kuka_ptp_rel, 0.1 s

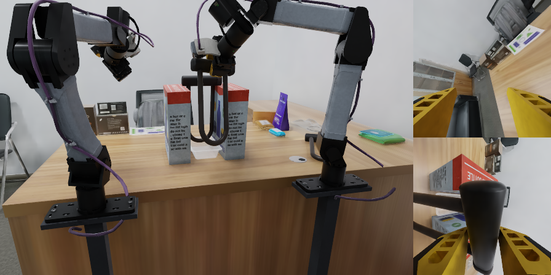R joints 65 86 95 -53 34 -54, 246 -20 345, 76 32 -57, 57 9 81, 41. L joints -18 69 69 -23 -32 45, 375 307 347, 90 28 -33, -11 -59 -80, 76. Camera -604 174 372, 93 -20 -30, -21 -98 0

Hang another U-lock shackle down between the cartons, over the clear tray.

R: PTP_REL {A1 -0.97, A2 0.73, A3 -1.00, A4 3.33, A5 1.49, A6 -1.13}
R: GRIP(30.1)
L: GRIP(76.2)
